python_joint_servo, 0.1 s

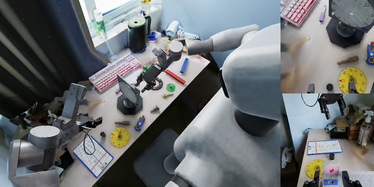R joints 73 60 -96 -103 65 -8 42, 365 -12 226, -2 96 -26, 100 2 -1, 37. L joints -75 89 71 -119 -56 46 -46, 386 241 242, 31 -53 -79, -86 -51 0, 57. Camera 91 256 798, 37 -36 -85, -69 -72 0
right.servo_j([1.278, 1.052, -1.669, -1.803, 1.126, -0.136, 0.731])
right.gripper.move(0.037)
left.servo_j([-1.312, 1.546, 1.237, -2.080, -0.978, 0.804, -0.803])
left.gripper.move(0.057)

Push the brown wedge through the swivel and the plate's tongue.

right.servo_j([1.300, 1.081, -1.657, -1.823, 1.143, -0.123, 0.749])
right.gripper.move(0.028)
